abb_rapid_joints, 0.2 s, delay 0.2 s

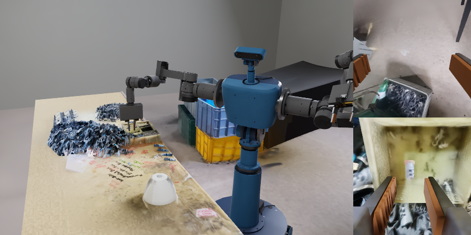R joints 23 -9 -105 -89 -101 -47, 304 -633 58, 0 -1 -100, -80 60 0, 23. L joints -81 11 -112 -106 113 -6, 371 488 361, 67 0 -74, -38 -86 -35, 68. Base. Camera 1740 610 815, -79 -51 -34, -54 84 0
T_ROB_R: MoveAbsJ [22.8,-8.9,-104.9,-89.3,-101.5,-46.9], vmax, fine, tool0;
T_ROB_R: g_MoveTo 23.4;
T_ROB_L: MoveAbsJ [-81.3,11.5,-111.9,-106.1,112.9,-5.7], vmax, fine, tool0;
T_ROB_L: g_MoveTo 68.0;
Set_base [0.0,0.0,0.0];

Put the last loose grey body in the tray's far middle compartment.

T_ROB_R: MoveAbsJ [27.1,-7.5,-103.6,-88.8,-105.7,-46.6], vmax, fine, tool0;
T_ROB_R: g_MoveTo 23.3;
Set_base [-0.1,0.0,0.0];
